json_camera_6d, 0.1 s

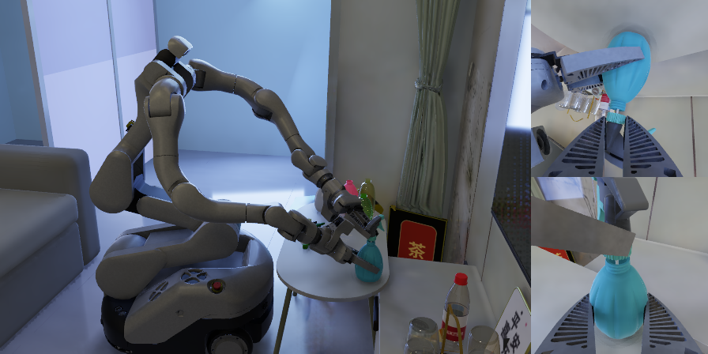R 346 290 1675, 78 43 46, 33 34 -88, 87. L 349 187 1646, 50 64 -57, 76 -2 65, 30. Base. Camera 901, 0 -94 -34
{"right": {"position": [0.346, 0.290, 1.675], "rotation": [0.534, -0.837, -0.120, 0.332, 0.338, -0.880], "gripper": 0.087}, "left": {"position": [0.349, 0.187, 1.646], "rotation": [-0.404, 0.764, 0.503, 0.763, -0.021, 0.646], "gripper": 0.030}, "base": [0.000, 0.000, 0.000]}

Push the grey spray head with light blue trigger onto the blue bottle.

{"right": {"position": [0.346, 0.290, 1.675], "rotation": [0.534, -0.837, -0.120, 0.332, 0.338, -0.881], "gripper": 0.072}, "left": {"position": [0.347, 0.190, 1.647], "rotation": [-0.406, 0.763, 0.503, 0.763, -0.020, 0.646], "gripper": 0.012}, "base": [0.000, 0.000, 0.001]}
